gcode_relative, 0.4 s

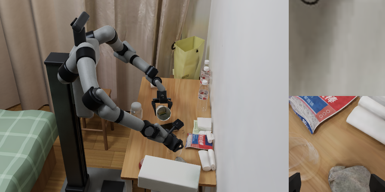R 500 -229 144, 53 50 -69, 68 -73 -1, 64. L 405 57 106, 7 -49 -87, -99 -15 1, 70. Camera 474 -1535 1319, -9 82 -56, 99 11 0

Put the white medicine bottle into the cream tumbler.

T1 G91 G1 X22.2 Y-51.4 Z-16.1 A-0.7 B0.1 C-16.4 S65.1
T2 G91 G1 X0.0 Y0.0 Z0.0 A0.0 B0.0 C0.0 S29.9
